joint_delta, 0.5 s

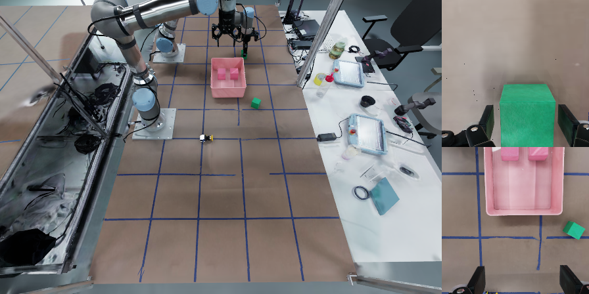R joints 98 -92 80 -80 -90 -82, 456 -175 419, 0 0 -100, 100 1 0, 78. L joints -82 -120 -101 -48 90 10, 623 324 36, 0 0 -100, -3 -100 0, 68. Camera 429 -1117 1012, 0 49 -87, 100 0 0

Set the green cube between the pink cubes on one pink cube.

R500500500500500500499 L500498500502500500439
